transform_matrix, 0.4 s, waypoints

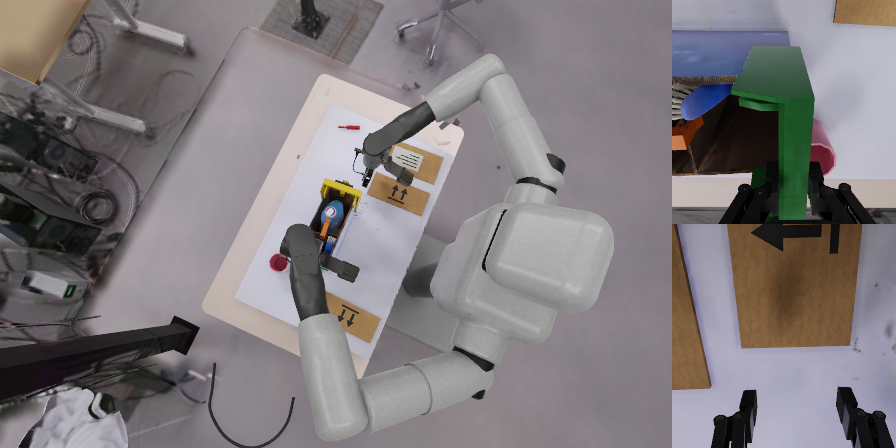R 371 -216 61, 0 0 -100, -3 100 0, 56. L 416 141 221, 0 1 -100, -3 100 1, 19. Camera 313 192 1240, 8 -17 -98, -91 -42 0
right matrix: -1.000 -0.031 -0.004 0.371 -0.031 1.000 -0.001 -0.216 0.004 0.000 -1.000 0.061; gripper: 0.056
left matrix: -1.000 -0.028 -0.003 0.416 -0.028 1.000 0.012 0.141 0.003 0.012 -1.000 0.221; gripper: 0.019

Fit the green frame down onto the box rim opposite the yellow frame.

left matrix: -1.000 -0.021 -0.019 0.410 -0.021 1.000 0.001 0.144 0.019 0.002 -1.000 0.216; gripper: 0.000
